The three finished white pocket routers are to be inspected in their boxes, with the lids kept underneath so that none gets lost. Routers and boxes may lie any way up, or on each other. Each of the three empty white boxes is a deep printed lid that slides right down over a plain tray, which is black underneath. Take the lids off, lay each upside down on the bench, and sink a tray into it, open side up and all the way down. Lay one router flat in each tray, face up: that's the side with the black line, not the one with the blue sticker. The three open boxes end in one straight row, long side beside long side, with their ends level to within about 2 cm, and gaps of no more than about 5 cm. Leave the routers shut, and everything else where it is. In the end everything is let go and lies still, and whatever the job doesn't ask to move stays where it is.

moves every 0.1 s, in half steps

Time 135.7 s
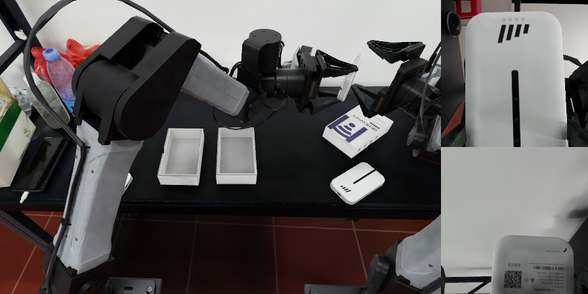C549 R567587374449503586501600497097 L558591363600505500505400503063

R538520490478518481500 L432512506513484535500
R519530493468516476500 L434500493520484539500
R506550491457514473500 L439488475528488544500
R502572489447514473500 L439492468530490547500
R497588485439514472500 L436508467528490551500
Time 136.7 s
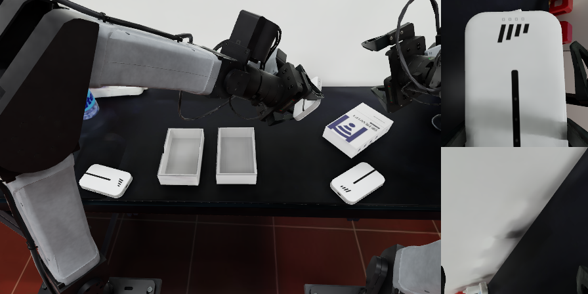C549 R571588373473546585538586466097 L539599356580556522559420492063

R503582465437518465500 L428510473526488555500
R506582461437518462500 L426512474526488555500
R509580459437518462500 L424512475524488556500
R511582457436518460500 L423512476525486558500
R512582456435518461500 L420510475525486558500
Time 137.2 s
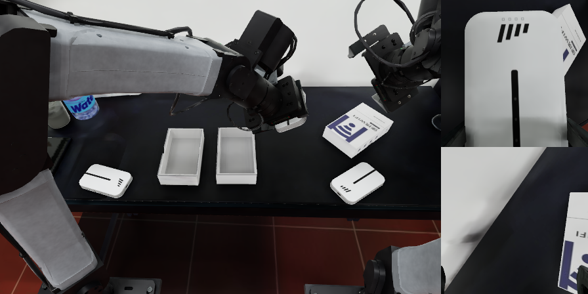C549 R569593372492569572553564444097 L530602351557575534582444487063

R514580451435520461500 L419508478525486558500
R514574448436520460500 L418504479524482556500
R515570445438520459500 L414504481523480554500
R516568444437520457500 L413504483524480556500
R518566443439522456500 L411506484524480556500
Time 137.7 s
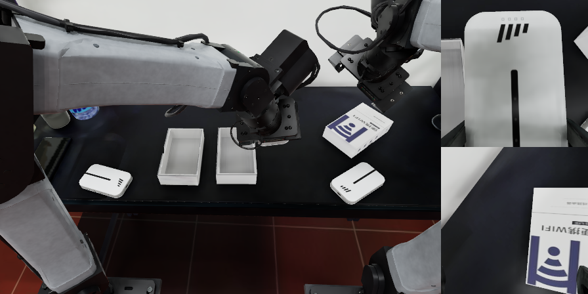C549 R568600371517585549560531427097 L521607345525585547597478488063

R523570447442522459500 L414512489519482552500
R529570448448520464500 L420518494512482545500
R530562450458518472500 L432520501508484535500
R528554456468514480500 L444522502503488527500
R524548460474510486500 L456518502499492520500
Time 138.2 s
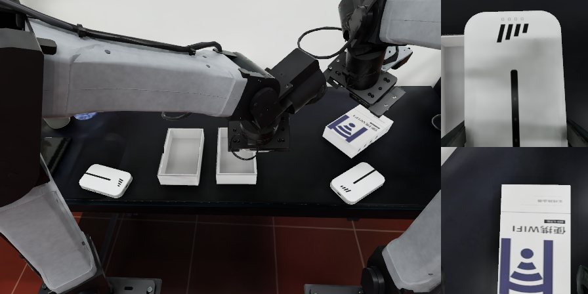C549 R570606369532589533559509420097 L514610344507585552600496493063

R522550467478508488500 L462514501497494514500
R520554468477508491500 L463512502497494514500
R520556468478508492500 L468512502498496511500
R519558466478506492500 L466514503495496510500
R518558465478506492500 L466514503495496510500
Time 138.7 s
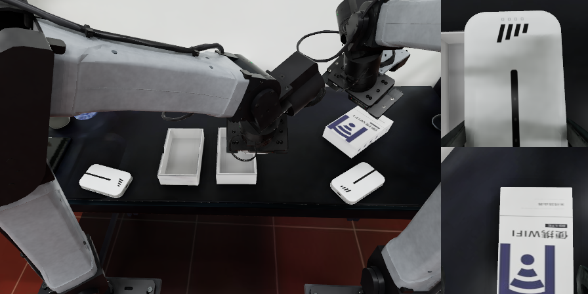C549 R571609370533588533558508419097 L513611344505586551600498494063

R518554462478506492500 L469512501495496510500
R517550463478506492500 L472512497495498510500
R516546461477506494500 L473512496497498509500
R515544460477506494500 L475508497497498509500
R515544460477506494500 L475508497497498509500
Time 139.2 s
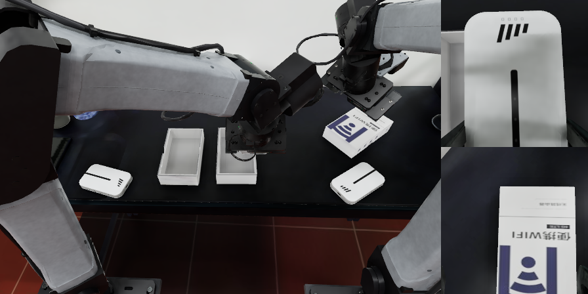C549 R571610370534588533558508419097 L512612344504586551600498494063

R515542460477506494500 L475508497497498509500
R515542460478506495500 L475506497497498509500
R515542460477506494500 L475504497498498508500
R515542460478506495500 L476504496497500507500
R515542460478506495500 L479504497497500507500
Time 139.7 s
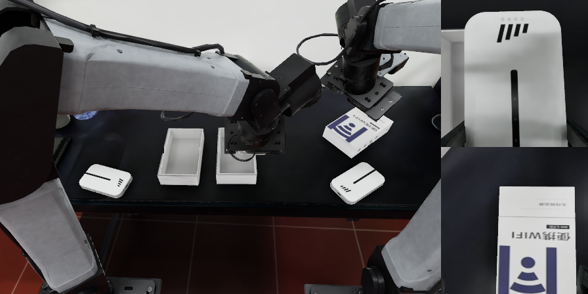C549 R571610370534588533558508419097 L512613344503587550600499495063

R515542460477506494500 L479504497497500507500
R513542461478504495500 L479502497499500506500
R512542459478504495500 L481502496499500506500
R512542459478504495500 L481504496499500506500
R512542459477504494500 L481502496499500506500
R512542459477504494500 L481502496499500506500
R512542459477504494500 L481502496499500506500
R512542459477504494500 L481502496499500506500
R512542459477504494500 L481502496499500506500
R511538462480504494500 L483498496
R508524469485504495500 L487494499
R507510481492504498500 L493492500
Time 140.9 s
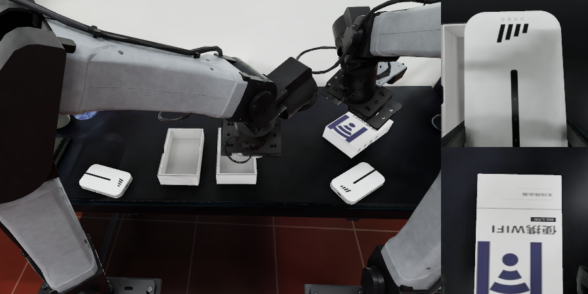C549 R572615366536590525557500418097 L510614344501587549600502495063

R505502490 L496490500
R503502491 L496490500
R503502493 L496490500
R503502493 L496490500
R503502493 L496490500
R503502493 L496490500
R506504494 L500480504498498497500
R508508495498504497500 L503472508496498493500
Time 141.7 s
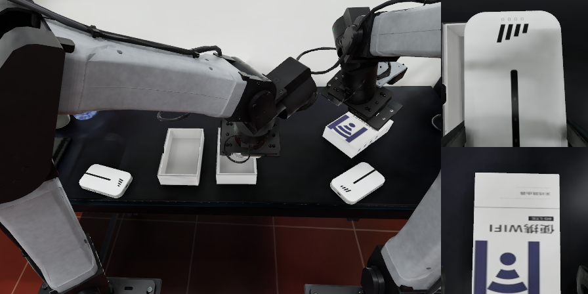C549 R572615366536590525557500418097 L509614344500588548600503495063

R511516495497504495500 L496472505482500495500
R515524497497504495500 L493474500472500494500
R516530499497506495500 L487482494463502495500
R518530503500506496500 L480496484458504498500
R518528505501506497500 L484514479461504502500
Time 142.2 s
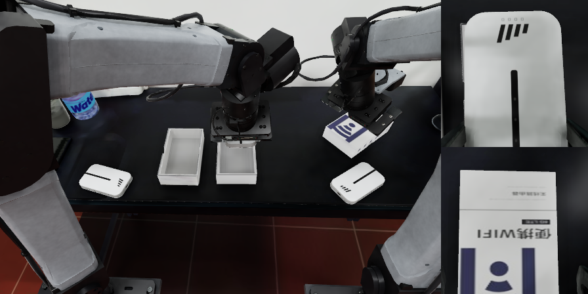C549 R574620365539590521556496417097 L505609346502594534600499498063

R516528506 L490528478466506503500
R514528507 L499548479473506503500
R510528508 L502560484482504502500
R508530509 L503556491488502500500
R508530509503500501500 L506552494491502501500
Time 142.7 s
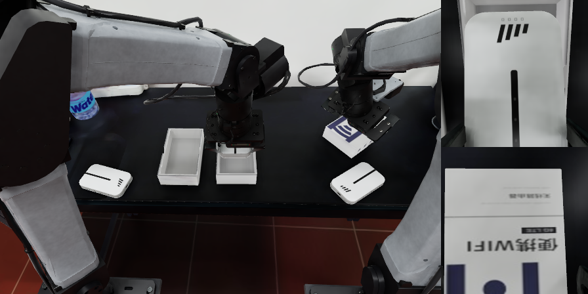C549 R576626366539590521554496416097 L502615343500597522600500496063

R508530509 L510536501
R507530507502498503500 L512526504
R505528508 L510520501
R503528508 L507520500
R500522507 L506520498496500500514
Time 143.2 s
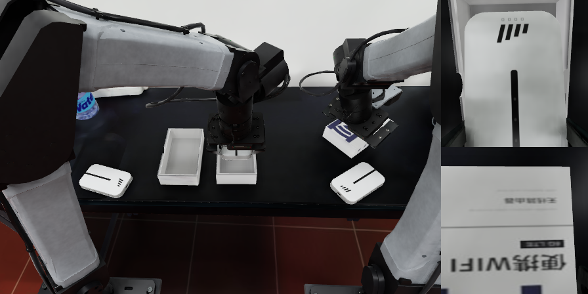C549 R578631367539589521554496416097 L503617344501597523600500496065

R499520506 L505520497496500500509
R498512504 L502520496494500502505
R498510504 L500520493493500504500
R497508502 L504502495496500500500
R496508500 L508486502497500499500
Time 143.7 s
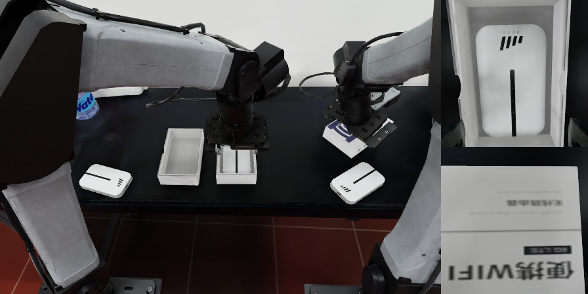C549 R578632367539589522554497416097 L504617344502597523600499496072

R497504502 L505478497496500500500
R498502501501500502500 L501472494494500502500
R498502501501500502494 L495482489492500505500
R498502501501500502494 L490492485490500506500
R498502501501500502488 L494496487492500505500
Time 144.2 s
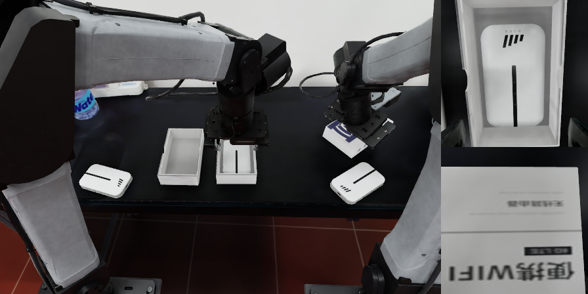C549 R579632367539589522554497416090 L503613343500598521600501496072

R498502501499500503488 L496498491492500503500
R498502501499500503489 L501498494
R497502499498500501491 L505498497
R499482506501500502494 L505498497
R500462512504500502494 L506498498
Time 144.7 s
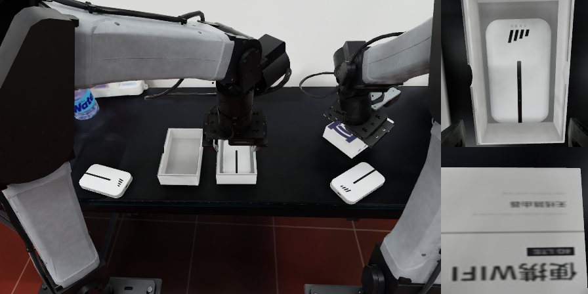C549 R579632368539589522554497416085 L502613343499598520600502496072

R499444510504500502504 L505498497
R499426510 L505498497
R498406508506500501500 L505498497
R497392507507500500500 L506498498
R482396509507502500500 L506498498
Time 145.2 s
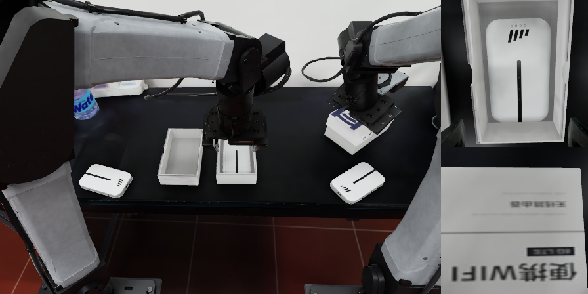C549 R579623369539589522555497416085 L502613343499598520600502496072

R467408507 L506500498
R444438512500504500500 L505502497
R424460515 L504502495
R432478516496504498500 L503504498
R443492511496506498500 L502504496
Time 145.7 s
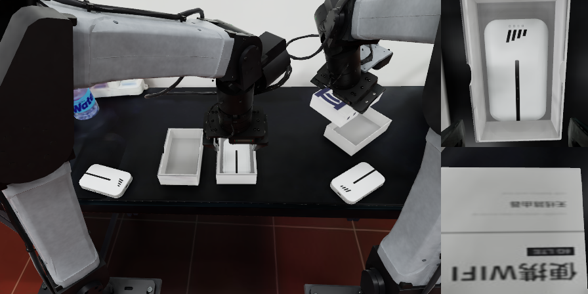C549 R568612374538589526556500417085 L503612343500598520600501496072

R457496507496508498500 L503504498
R462488508499508498500 L503504498
R464484511501508497500 L503504498
R470484510501506497500 L503504498
R478488507501506497500 L503504498
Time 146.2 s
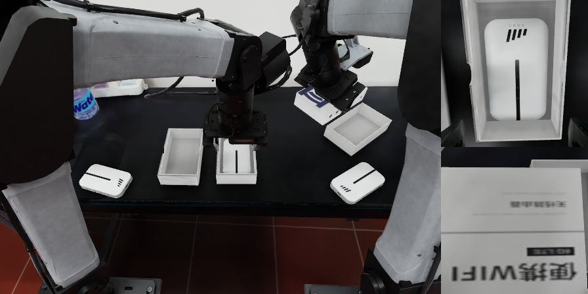C549 R559613376538590523555498417085 L503612343499598520600501496072

R483490504 L503504498
R486492504 L503504498
R484494505501502497500 L502506499
R483494506 L502506499
R484494508 L502506499
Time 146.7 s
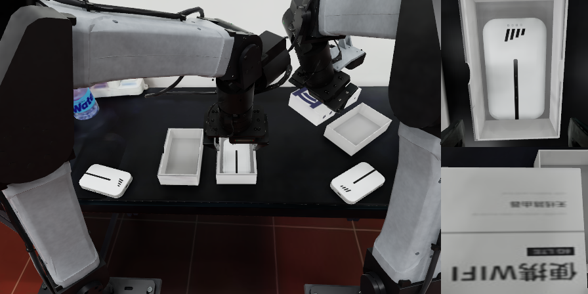C549 R556614377538590522555497417085 L503612343500598519600501496072

R490490506 L502506499
R493488504 L502506499
R498488504 L499506498
R498486504 L499508498
R498486504 L500506500
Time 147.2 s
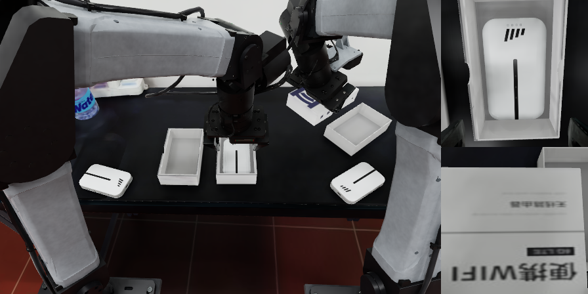C549 R555614377538590522555497417085 L503612343500598519600501496072

R499488503 L500506500
R498488501 L500506500
R498488501 L500504500
R498488501
R498488501
R498488501
R498488504
R499492503
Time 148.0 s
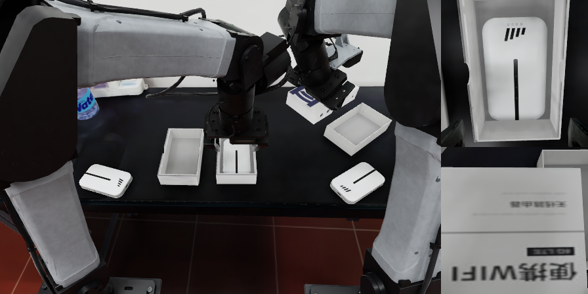C549 R555612378539589523555497416085 L503613343499598519600501496072

hold
hold
hold
R500500496504496507500 L509494506503500493526
R502498492509492513500 L519488514505500485526
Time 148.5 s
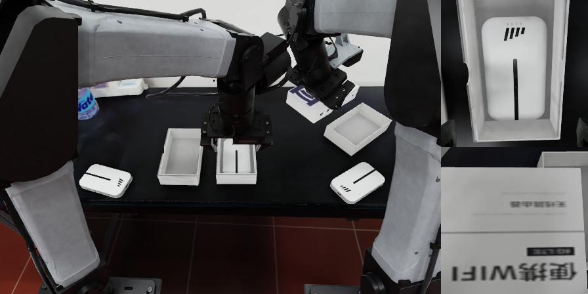C549 R555612378539589523554497416085 L503613343500598518600501496084

R502490489517490522500 L534472523503502472514
R503472493528486532500 L545460533502502458500
R504454502539484539500 L555446538501504447500
R501452509545482545500 L563438538501504442500
R496454512546480546500 L569432537502506437500
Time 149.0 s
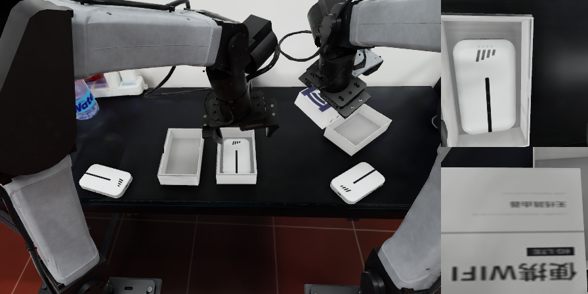C549 R558610372523590536556518419085 L508610349521597515598479499097

R491456515546478546500 L573424536503504434500
R488454518548476545500 L569442529499504436500
R485450517551474546500 L566458524496504438500
R485446517553474545500 L568458528495504437500
R485440517554474544500 L568460528494504435500
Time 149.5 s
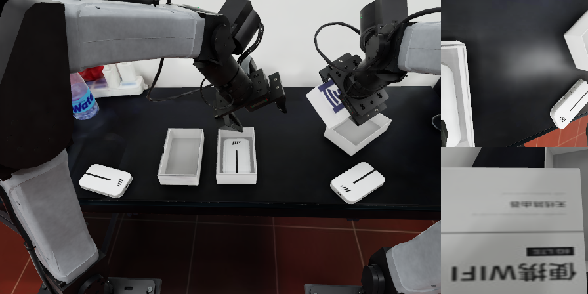C549 R561607370498583555550549429085 L517603355552585512585448500097

R485436517555474545500 L569460529496504434500
R485434514557474544500 L569464529496504434500
R484430513557474544500 L569466529496504434500
R482428509559474543500 L571462533497504433500
R484422508560474542500 L569458534497504433500
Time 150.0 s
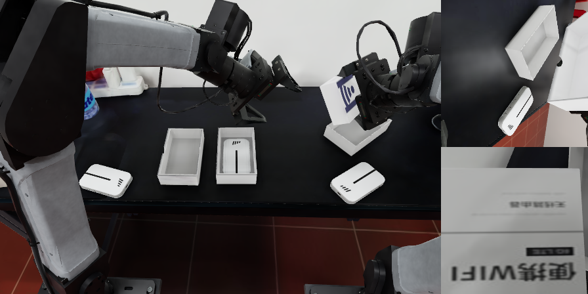C549 R563603370475565572536575445085 L527601361578562509562422505097

R484418505560474542500 L568454535499504432500
R485418503560472542500 L565452534502504432500
R486418500560472542500 L562452534502504432500
R485420495561472539500 L563448528503504431500
R487422491560472538500 L564444525505506430500
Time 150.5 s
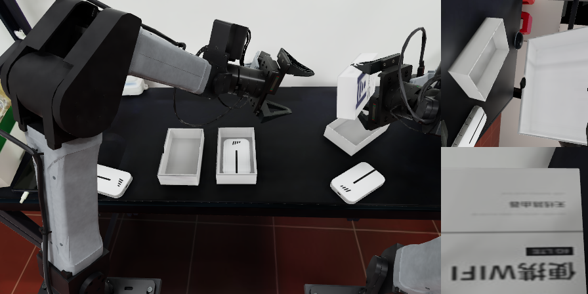C549 R565597369458535584515594468085 L538600369594532509531406510097

R483426492556474531500 L560436516509504440500
R480428494549476521500 L552430507514504451500
R477430494545478511500 L547422499516502461500
R480436491539480506500 L543422496519502466500
R484450489530484502500 L529438498517502475500
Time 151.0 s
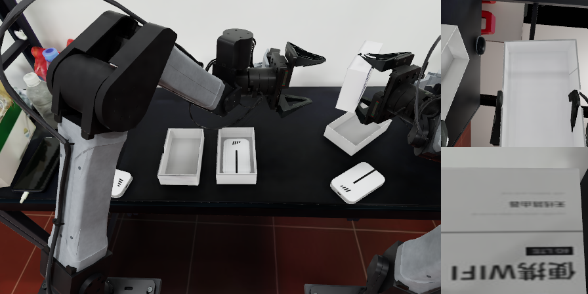C549 R564591371449512585500599486085 L546595372599511510510401509097

R483462492525488498500 L521454496512502482500
R482472495522490498500 L518466491510502486500
R480480499519492497500 L521468484510502489500
R478486500517494496500 L524470482510504489500
R479482497516494495500 L521472484511504491500
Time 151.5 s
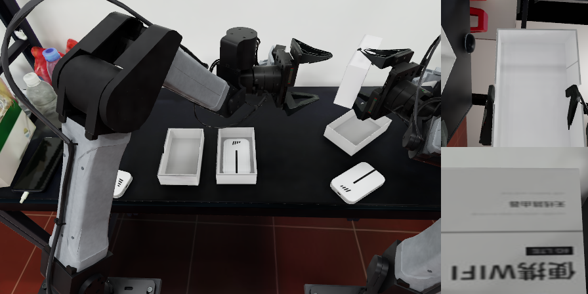C549 R563589372448507585498600491085 L548593371599508509507401508097

R482484495516494495500 L513472491511502491500
R487490494513496494500 L508476495511500491500
R486492493511494495500 L507478496511500491500
R486490490511494495500 L507478496509500492500
R488486489510494494500 L508478495509500492500
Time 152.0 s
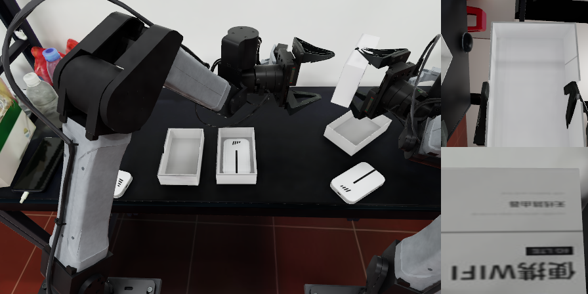C549 R562589373448505585497600492085 L549592370599507508506400507097

R488488489510494494500 L508480495509500492500
R488488489510494494500 L508480495509500492500
R488488489510494494500 L508480495509500492500
R488488489510494494500 L508480495509500492500
R488488489510494494500 L508480495509500492500
R488488489510494494500 L506482494507500493500
R488488489510494494500 L502486496507500496500
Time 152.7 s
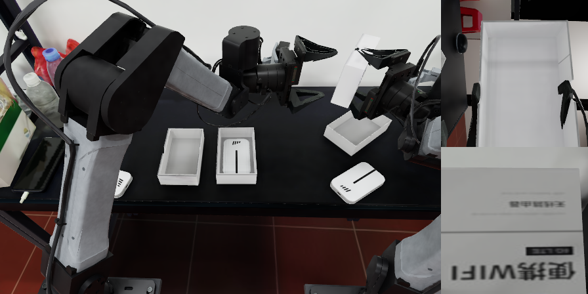C549 R562589373449505586497600493085 L550591370600504508504400505097

R490488492508494495500 L500492500
R491488494508494495500 L500496500
R494490494507496496500
R494492494505496497500 L500496500
R494494494503496498500
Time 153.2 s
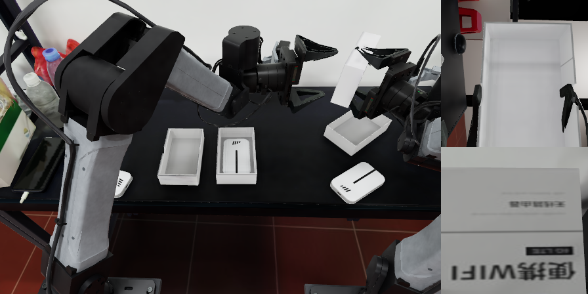C549 R562588373448503585499600495085 L550591370600504509504400504097

R495494496
R494494494
R495496496
R495496496
R495494496
R495496496
R495496496
R495496496
R495496496
R495496496
R495496496
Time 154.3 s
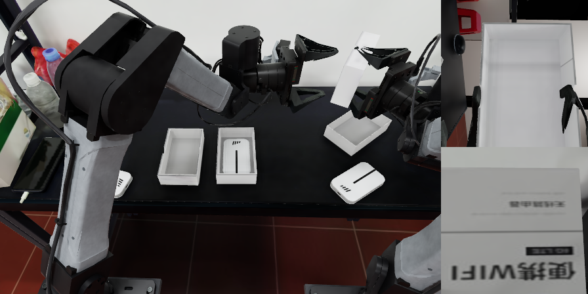C549 R561588372447503585499600496085 L550590370600504509503400503097

R496496498
R498498497
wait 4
R500498500 L501498497
R501498502 L502498496
R501498502 L505496492502502499500
R503498501 L505492490503502498500
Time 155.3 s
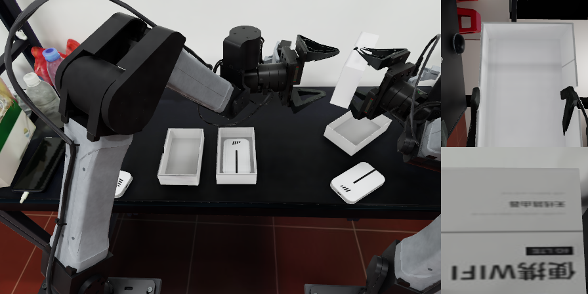C549 R561588372446503584499600496085 L550590369600504508503400503097

L503492491
L503490491
R504498502 L503490491503500498500
R504498502 L502492492
R502498503 L500492493
